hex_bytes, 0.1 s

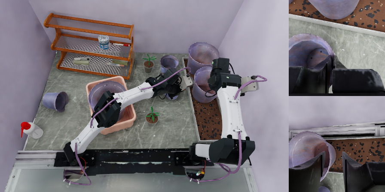R 437 687 440, 81 56 19, 4 28 -96, 34. L 232 842 523, 76 59 28, 27 11 -96, 6. Camera 950, 4 86 51, 100 -4 0

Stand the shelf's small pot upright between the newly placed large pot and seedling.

8008008008008008009D87CE80181E800800800FFF
